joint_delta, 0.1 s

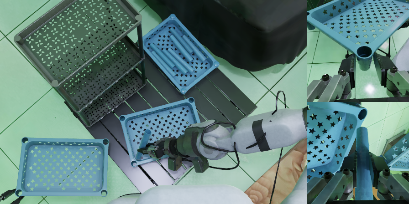R joints 13 54 -100 116 -68 -1 -13, 235 85 134, 3 72 -69, -54 59 59, 18. L joints 142 -51 -77 -91 -36 -28 66, 94 458 191, 53 -55 -64, -71 -70 1, 24. Camera 103 47 1340, 24 0 -97, -1 -100 0

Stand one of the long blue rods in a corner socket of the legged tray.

R497517482504443491500482 L500500500500500500500476
